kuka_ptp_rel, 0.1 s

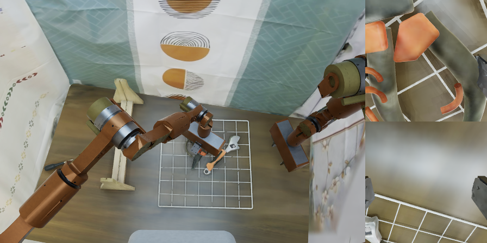R joints 43 85 -84 -105 161 4 103, 385 -343 106, 0 -1 -100, -94 -34 0, 62. L joints -44 115 80 -61 -6 -44 -5, 433 -67 29, -1 2 -100, 56 83 1, 65. Camera 97 -3 1206, 35 0 -94, 1 -100 0

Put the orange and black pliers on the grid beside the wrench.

R: GRIP(61.7)
L: PTP_REL {A1 0.78, A2 -0.72, A3 -1.31, A4 0.40, A5 2.52, A6 0.15, A7 -1.34}
L: GRIP(24.1)
